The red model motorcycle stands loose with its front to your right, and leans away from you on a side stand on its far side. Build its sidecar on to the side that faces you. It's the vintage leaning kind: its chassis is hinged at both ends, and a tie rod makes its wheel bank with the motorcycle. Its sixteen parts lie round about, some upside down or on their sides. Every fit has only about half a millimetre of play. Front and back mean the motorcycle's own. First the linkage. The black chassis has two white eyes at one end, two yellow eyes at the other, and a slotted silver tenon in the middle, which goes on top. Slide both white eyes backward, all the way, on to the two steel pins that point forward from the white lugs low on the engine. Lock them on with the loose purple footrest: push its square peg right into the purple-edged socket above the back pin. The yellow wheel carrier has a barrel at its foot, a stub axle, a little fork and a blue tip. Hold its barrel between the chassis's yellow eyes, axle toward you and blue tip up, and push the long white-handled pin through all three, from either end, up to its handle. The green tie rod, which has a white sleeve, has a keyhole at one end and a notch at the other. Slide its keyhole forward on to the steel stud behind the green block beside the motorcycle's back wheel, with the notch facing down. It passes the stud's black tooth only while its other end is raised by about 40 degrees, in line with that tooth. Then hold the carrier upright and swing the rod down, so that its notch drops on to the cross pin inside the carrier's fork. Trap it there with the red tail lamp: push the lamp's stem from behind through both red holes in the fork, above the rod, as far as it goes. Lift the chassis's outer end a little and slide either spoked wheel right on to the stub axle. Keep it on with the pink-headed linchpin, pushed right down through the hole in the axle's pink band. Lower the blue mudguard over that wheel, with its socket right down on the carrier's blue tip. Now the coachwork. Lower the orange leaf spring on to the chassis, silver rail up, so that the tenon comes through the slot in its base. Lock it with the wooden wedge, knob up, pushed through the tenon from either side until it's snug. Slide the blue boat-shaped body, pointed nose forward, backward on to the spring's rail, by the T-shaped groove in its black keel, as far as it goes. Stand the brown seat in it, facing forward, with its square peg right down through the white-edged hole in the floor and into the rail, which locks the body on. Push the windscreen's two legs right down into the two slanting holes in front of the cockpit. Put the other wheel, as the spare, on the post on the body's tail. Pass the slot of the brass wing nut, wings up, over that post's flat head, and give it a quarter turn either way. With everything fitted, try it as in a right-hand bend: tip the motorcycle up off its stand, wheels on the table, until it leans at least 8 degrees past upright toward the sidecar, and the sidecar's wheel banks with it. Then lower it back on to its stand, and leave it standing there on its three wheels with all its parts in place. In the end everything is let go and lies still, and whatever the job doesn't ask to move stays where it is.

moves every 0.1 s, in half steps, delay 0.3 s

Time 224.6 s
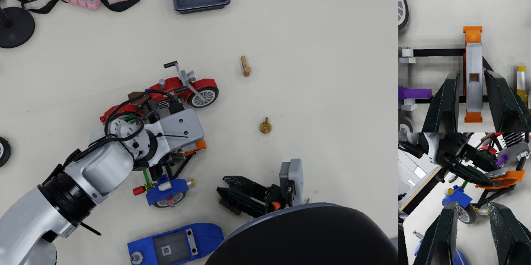C570 R512656284410503543535563569027e575643225 L496667299544587521535505407023e453618254

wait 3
R506498514506500487500 L487474494
R514496529514500473500 L472448488
R513494527513500477500 L480452492
R521500542511502476500 L497472495
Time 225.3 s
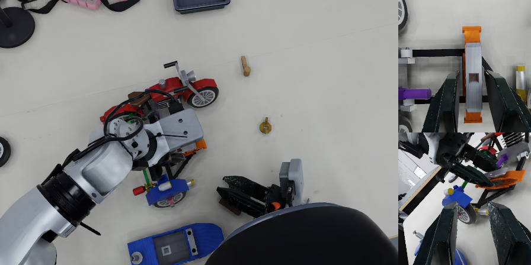C570 R512656284410504543536563569027e576643225 L495667299544587521535504407023e452617253

R528506561509502476500 L506492500
R532506568512502474500 L504494501
R534510569509502478500 L501494502
R538516574507504477500 L501494502
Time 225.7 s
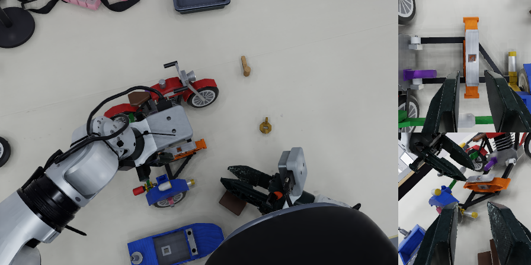C570 R514656289411514543543552574027e578643230 L492661297544587521535504407023e450614251

R539516579506504479500 L501496502
R538516580506504479500
R538514580508502480500
R540516583508502480500
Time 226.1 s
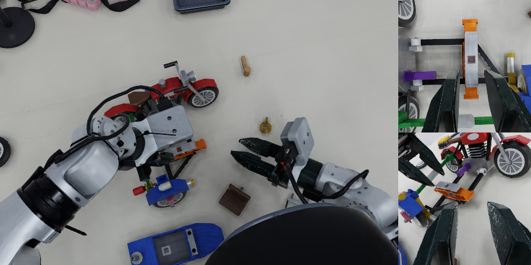C570 R519658301413524544550539577027e581644242 L492661298544587521535504406023e450614251

R541520585509504478500
R541518587511504478500
R537516584513504479500
R525510556508504486500
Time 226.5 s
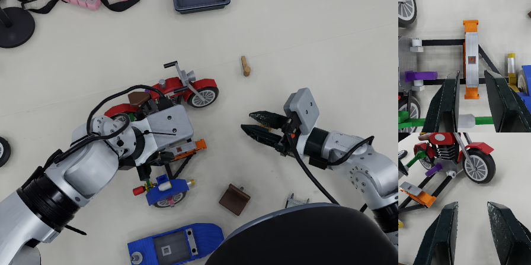C570 R524661314416533544553529579027e582643253 L492660298544587521535505406023e450614251

R522510551508504486500
R518506551509502484500
R518504558511502483500
R517504547508502486500
